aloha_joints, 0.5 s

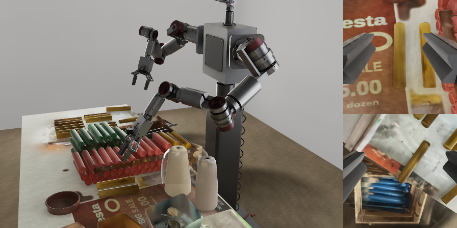R joints 113 -38 -70 -125 67 129 -4, 310 -473 256, 31 2 -95, 63 -76 19, 82. L joints 35 66 -27 -80 -28 75 -67, 600 307 186, 57 -1 -82, -2 -100 0, 54. Camera 894 1739 911, -32 -88 -34, -94 34 0
[0.613, 1.149, -0.471, -1.400, -0.484, 1.303, -1.161, 0.65, 1.969, -0.662, -1.213, -2.174, 1.162, 2.252, -0.070, 1.00]

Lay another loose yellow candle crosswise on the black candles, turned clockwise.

[0.697, 1.258, -0.393, -1.039, -0.414, 0.975, -1.167, 0.67, 1.969, -0.662, -1.213, -2.174, 1.162, 2.252, -0.070, 1.00]
